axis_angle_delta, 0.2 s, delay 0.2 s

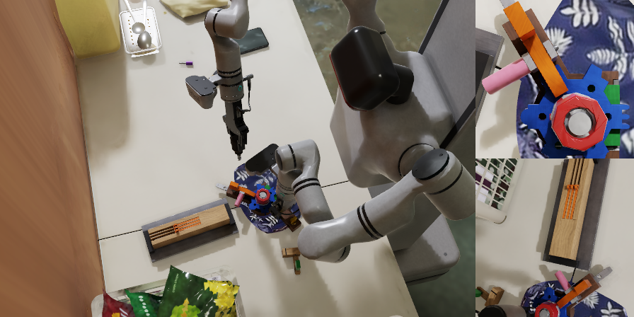R 300 -103 181, 0 42 -91, 34 -85 -40, 31. L 206 45 23, 0 0 -100, -90 -44 0, 29. Camera 436 542 1385, -9 -44 -89, -98 21 0

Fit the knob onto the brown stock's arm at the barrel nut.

right position: 0.0 0.3 -0.1; rotation: 0.18 -0.28 0.94 1.9; gripper: 0.0
left position: 0.0 0.1 0.9; rotation: 0.95 -0.31 -0.03 0.1; gripper: 0.0
